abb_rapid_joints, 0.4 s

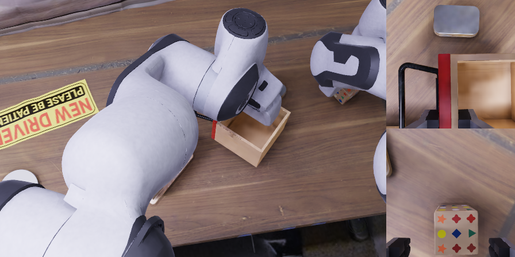R joints -13 34 -4 -112 2 147 -1, 596 -428 86, 2 -2 -100, 47 -88 3, 77. L joints -26 37 -10 -97 8 132 51, 551 -135 133, -3 1 -100, -71 -70 1, 15. Camera 152 12 1018, 37 -6 -93, -16 -99 0
T_ROB_R: MoveAbsJ [-12.6,34.4,-3.9,-111.6,2.3,146.9,-0.6], vmax, fine, tool0;
T_ROB_R: g_MoveTo 77.4;
T_ROB_L: MoveAbsJ [-26.3,37.5,-9.8,-96.9,7.6,132.2,51.0], vmax, fine, tool0;
T_ROB_L: g_MoveTo 14.9;

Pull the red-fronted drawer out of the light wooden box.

T_ROB_R: MoveAbsJ [-14.2,34.7,-3.0,-109.8,3.4,144.5,-2.7], vmax, fine, tool0;
T_ROB_L: MoveAbsJ [-27.2,39.3,-9.2,-96.4,8.4,135.1,49.2], vmax, fine, tool0;
T_ROB_L: g_MoveTo 9.7;
